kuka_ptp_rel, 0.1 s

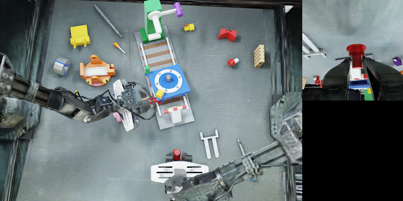R joints 29 26 0 -24 78 -54, -118 -72 62, 46 0 -89, -4 100 -1, 16. L joints -6 14 45 -44 -37 28, 41 15 49, 31 -81 -49, 94 33 5, 16. Camera -184 7 948, 25 1 -97, 5 -100 1

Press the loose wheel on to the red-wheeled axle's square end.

R: PTP_REL {A1 -2.52, A2 -2.62, A3 3.06, A4 2.94, A5 -3.52, A6 -2.25}
R: GRIP(0.0)
L: GRIP(0.0)
